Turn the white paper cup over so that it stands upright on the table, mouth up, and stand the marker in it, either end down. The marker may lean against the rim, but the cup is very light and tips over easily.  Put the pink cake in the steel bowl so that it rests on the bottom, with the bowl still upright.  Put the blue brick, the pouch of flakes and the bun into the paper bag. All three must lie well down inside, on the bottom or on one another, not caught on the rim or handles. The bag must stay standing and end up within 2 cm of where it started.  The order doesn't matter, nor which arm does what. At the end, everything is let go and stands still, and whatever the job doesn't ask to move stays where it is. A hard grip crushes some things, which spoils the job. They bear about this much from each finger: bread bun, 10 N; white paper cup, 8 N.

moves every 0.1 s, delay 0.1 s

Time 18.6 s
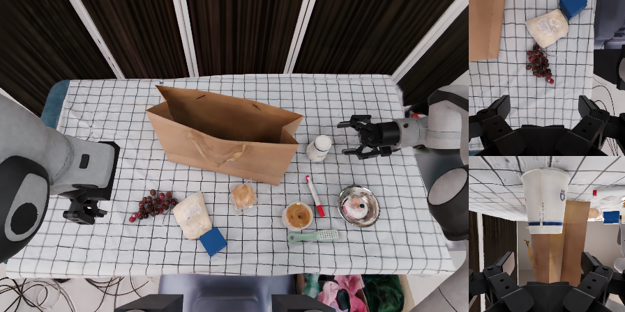C568 R583682339402519498502500400085e601595260 L433633281500600502499502400085e432550161

hold
hold
hold
hold
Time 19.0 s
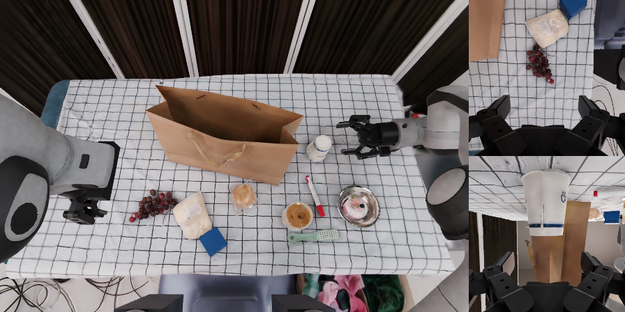C568 R582683339402519498502500400085e601595261 L433633281500600502499502400085e432550161

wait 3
R495503499
R490506499
R478514499
R466523498
R459530498
R457533498
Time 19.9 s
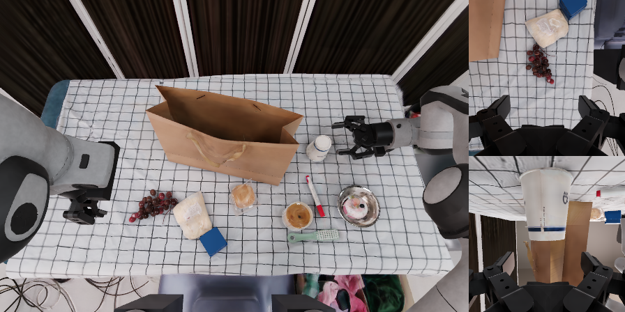C568 R574687339402518496503497400085e599596262 L433633281500600502499502400085e432550161

R463529497
R471523496503501499500
R482516497503501499500
R490511497504501498500
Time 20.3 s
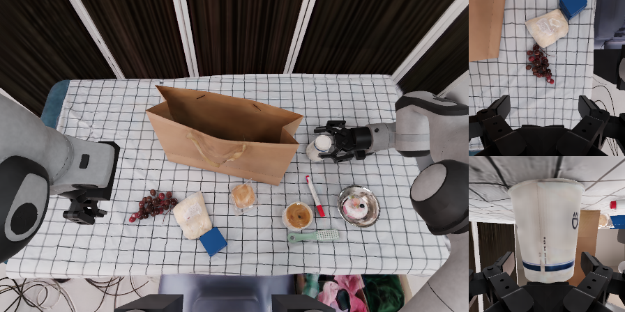C568 R565693339402517496504497400085e597597264 L433633281500600502499502400085e432550161

R496508498504501498500
R498506498504501498500
R498505498503501498500
R498505498503501498500
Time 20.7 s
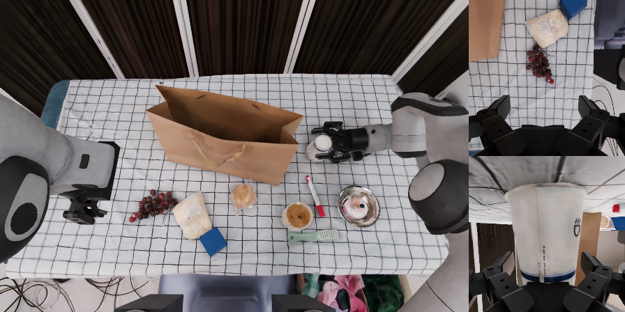C568 R565693339402517496504497400085e597597264 L433633281500600502499502400085e432550161

R498505498503501498500
R498505498503501498500
R497504497503501499500
R497502497
R498499498
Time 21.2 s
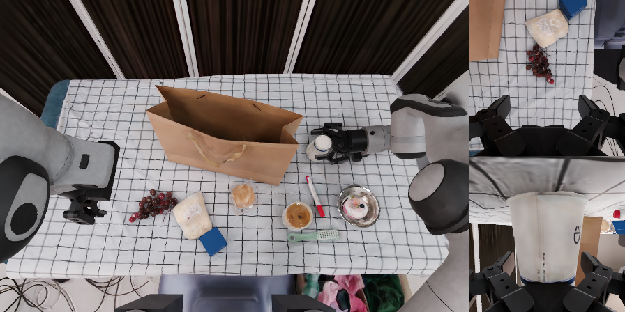C568 R565696338402518497503500400085e597597264 L433633281500600502499502400085e432550161

R499497499
R500496500
R501496500
R501497500
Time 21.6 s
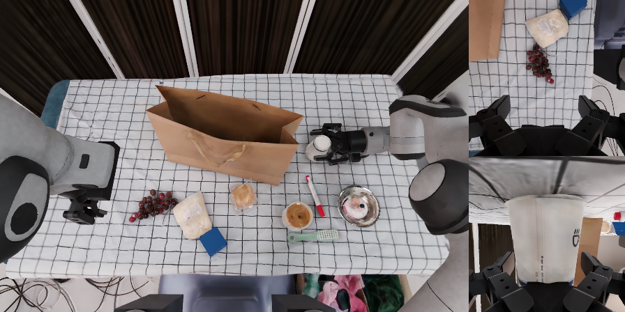C568 R564695338402519497503500400085e597596264 L433633281500600502499502400085e432550161

hold
hold
R500502499
R500502499
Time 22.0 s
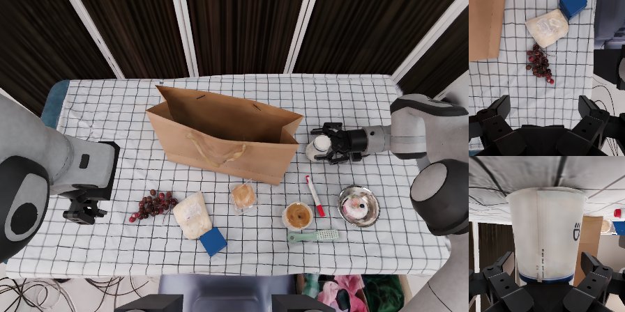C568 R564694338402519497503500400085e596596264 L433633281500600502499502400085e432550161

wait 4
R500501500
R499501499
R498501499
R496501498
R497501499
R497500499
R497500500
